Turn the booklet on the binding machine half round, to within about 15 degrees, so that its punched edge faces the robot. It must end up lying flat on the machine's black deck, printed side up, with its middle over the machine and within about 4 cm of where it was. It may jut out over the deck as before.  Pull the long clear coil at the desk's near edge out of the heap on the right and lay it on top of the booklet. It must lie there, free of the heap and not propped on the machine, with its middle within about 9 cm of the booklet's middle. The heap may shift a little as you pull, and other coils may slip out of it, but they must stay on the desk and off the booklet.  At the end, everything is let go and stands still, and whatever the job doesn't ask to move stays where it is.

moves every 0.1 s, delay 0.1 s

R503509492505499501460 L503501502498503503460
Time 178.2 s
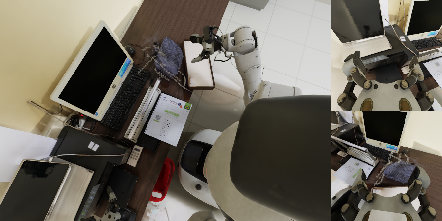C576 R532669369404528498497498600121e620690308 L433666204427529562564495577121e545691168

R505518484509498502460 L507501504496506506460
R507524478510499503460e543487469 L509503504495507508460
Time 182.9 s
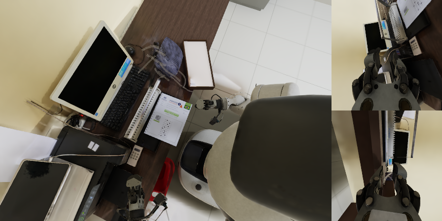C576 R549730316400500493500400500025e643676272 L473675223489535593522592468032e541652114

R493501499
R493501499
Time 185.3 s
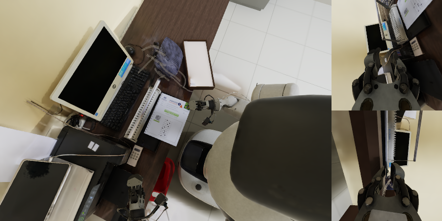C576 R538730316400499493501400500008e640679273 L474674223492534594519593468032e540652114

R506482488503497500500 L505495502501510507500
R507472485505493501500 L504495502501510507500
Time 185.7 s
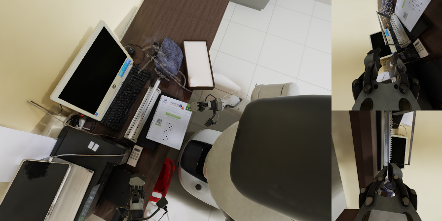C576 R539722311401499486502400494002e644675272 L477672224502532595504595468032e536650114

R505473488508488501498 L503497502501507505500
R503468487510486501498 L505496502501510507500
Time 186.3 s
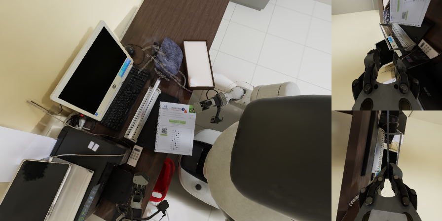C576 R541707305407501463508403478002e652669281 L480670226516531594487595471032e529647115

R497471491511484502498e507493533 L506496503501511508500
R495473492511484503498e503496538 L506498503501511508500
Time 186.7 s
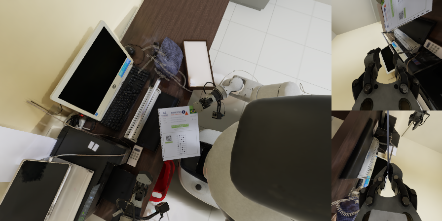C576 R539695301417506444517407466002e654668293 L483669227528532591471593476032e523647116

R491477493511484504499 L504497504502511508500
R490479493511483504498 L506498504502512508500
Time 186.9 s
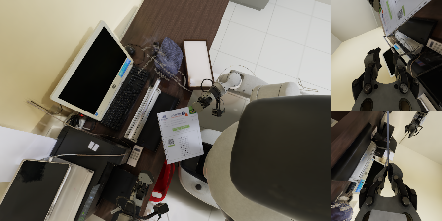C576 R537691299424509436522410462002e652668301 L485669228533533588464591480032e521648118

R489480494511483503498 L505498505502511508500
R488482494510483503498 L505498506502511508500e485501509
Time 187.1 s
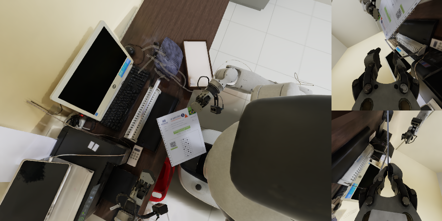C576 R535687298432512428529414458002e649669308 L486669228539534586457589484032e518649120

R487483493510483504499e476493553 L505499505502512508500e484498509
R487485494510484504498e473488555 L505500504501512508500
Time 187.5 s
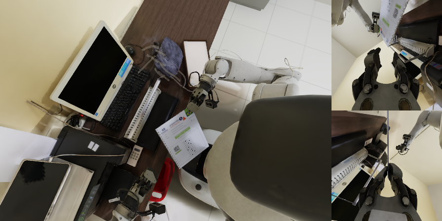C576 R530681294449521416542421455002e640667328 L489669230549537579445583495032e512651124

R486489493510483504498 L506500506502512508500e484496509
R486490493510483504498e458478543 L506501506502512508500e483491508
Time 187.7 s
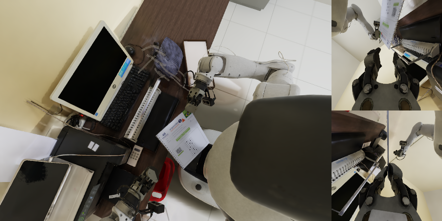C576 R528679292459525412549425455002e633665337 L491669231554539575440580501032e510652127

R486489493510483504498e455478539 L505502505501511508500
R486491493510483503498 L506503505501511508500
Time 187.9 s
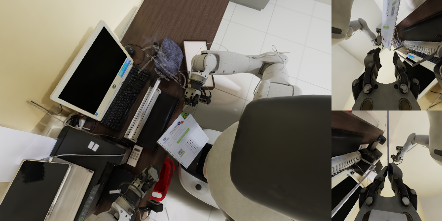C576 R525677290469530410556429457002e624662344 L492670232557542570436576507032e507651128

R486490492509483503498 L507502506502512508500
R484489489508483504498e449506509 L506503507502512508500e485493510
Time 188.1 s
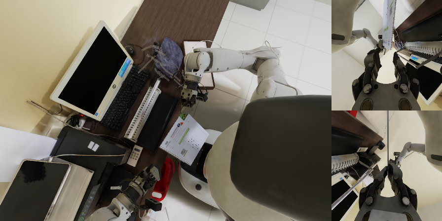C576 R524676289481537409562433459002e615660349 L493670233561545566432572513032e504651131

R484488487507483505498e448502507 L506503507502511508500e484488509
R487490490506486504499 L506505505501511508500
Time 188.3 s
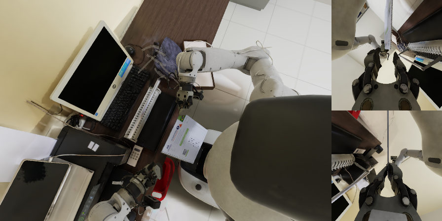C576 R521675286491542410568436464002e605662350 L495671234564547561430568521032e501651133

R489491491505489504498 L506505505501512508500
R493495494502494502498e481492505 L509506509501507504500e490495508
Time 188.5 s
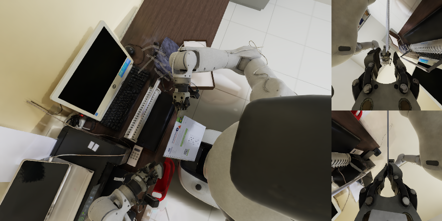C576 R519673284498546411572439467002e598662351 L496672235566551556428563527032e499650135

R497497497e494486508 L510508511e494492501
L512511509
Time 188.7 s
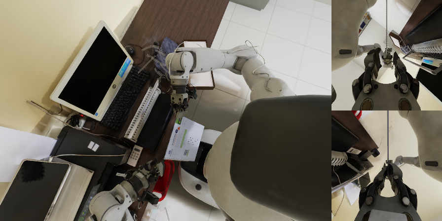C576 R518672283501546411574440470002e594661351 L498673237566551554427562530032e497649137

R499499502 L512509508
L509505507
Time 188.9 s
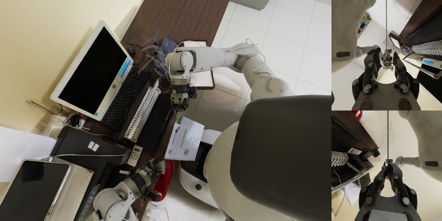C576 R518672283501547412574440469002e594659352 L500676239566552554427561530032e497649137

Re501483509 L508505506e495490499
Re501479510 L507505505e494487498
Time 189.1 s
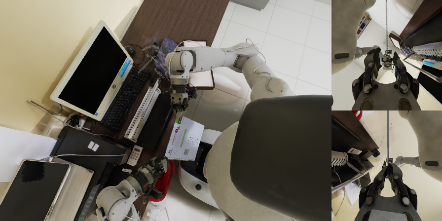C576 R518672283501546411574440470002e594658353 L502677240566551554427561531032e497649137

R500501503 L505505502
L504503503
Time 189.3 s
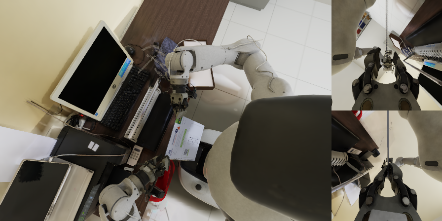C576 R518672283501547412574440469002e594655355 L503678241566552554427562530032e496646136

L503501503
Re501483507 L504502503e497493500
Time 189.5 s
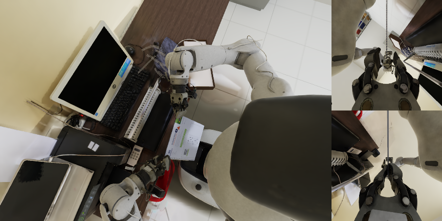C576 R518672283501547412574440469002e594655355 L504678242566552554427561530032e496646137

Re501481508 L504503504e496492500
R501501503 L503503502
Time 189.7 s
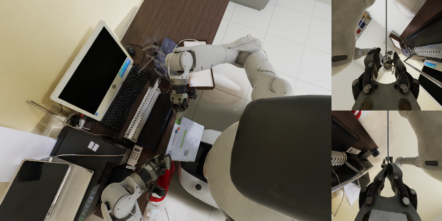C576 R518672283501546411574440470002e594653356 L505679242567551554427562531032e495645137

L502501501
hold
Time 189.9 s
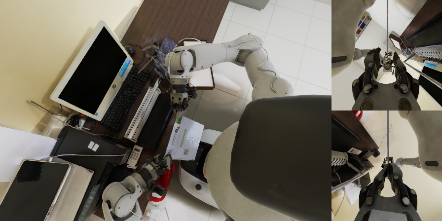C576 R518672283501547412574440469002e595651356 L505679243567552554427562531032e495644137

hold
hold
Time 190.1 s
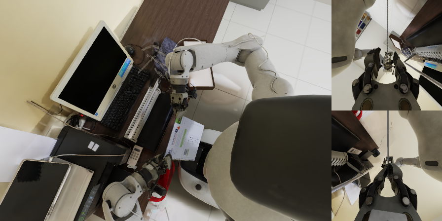C576 R518672283501547412574440469002e595651356 L505679243567552554427562531032e495644137

hold
hold
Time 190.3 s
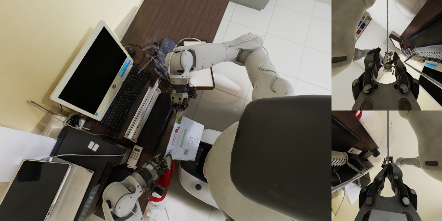C576 R518672283501547412574440469002e595651357 L505679243567552554427562531032e495644137

hold
hold
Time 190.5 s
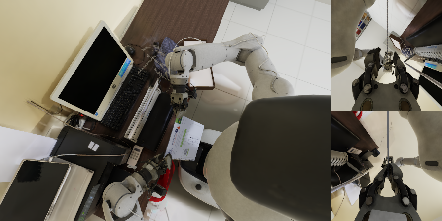C576 R518672283501547412574440469002e595651357 L505679243567552554427562531032e495644137

L500500500500500500469
L500500500500500500469
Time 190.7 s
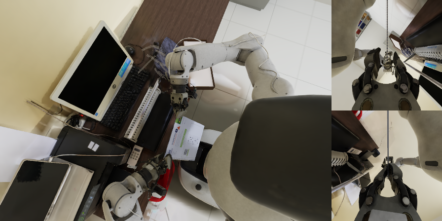C576 R518672283501547412574440469002e595651357 L505679243567552554427562531026e495644137

L500500500500500500481
hold
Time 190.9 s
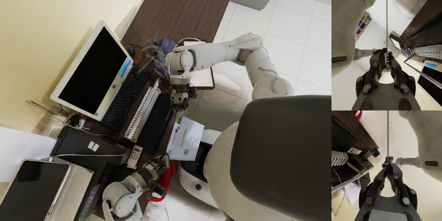C576 R518672283501547412574440469002e595650357 L505679243567552554427562531002e495644137

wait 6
R500500500500500500523
R500500500500500500523
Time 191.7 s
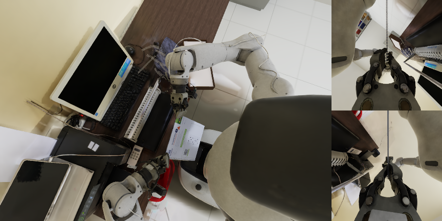C576 R518672283501547412574440469004e595650357 L505679243567552554427562531002e495644137

R500500500500500500517
hold
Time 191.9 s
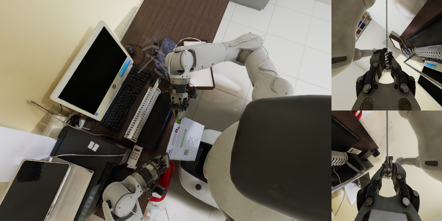C576 R518672283501546411574440469022e595650357 L505679243566552554427562531002e495644137

hold
hold
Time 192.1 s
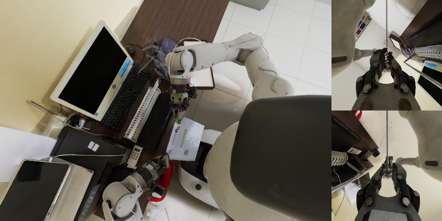C576 R518672283501546411574440469023e595650357 L505679243566552554427562531002e495644137

hold
R499495510
R499490519
R497491528503503501500
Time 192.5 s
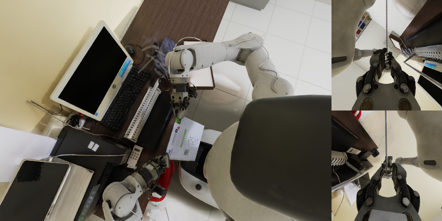C576 R518671285502546411574440470023e595650357 L505679243566552554427562531002e495644137

R497494531504505502500e512480507
R497499529508509503500e521475507 L501505502501497498499
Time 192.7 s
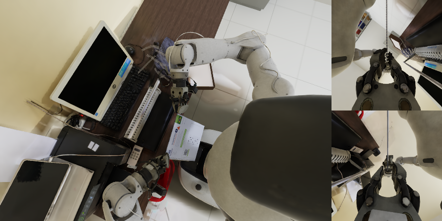C576 R518669290500548412574441468023e597647358 L505679243567552554427562531002e495645137

R497504526511513504500 L502510503501494496499e505497493
R500506523512514504500 L505518502501491493499e509500489
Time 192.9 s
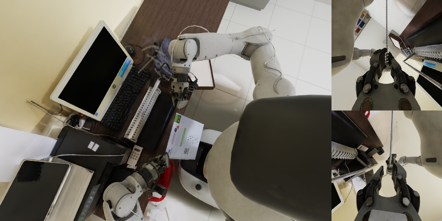C576 R517669296492553415573445459023e601642359 L505680244566550557427563529002e496645136

R501507523512514503500 L507522502502489491499
R501509524512514502500 L509524502502488490499
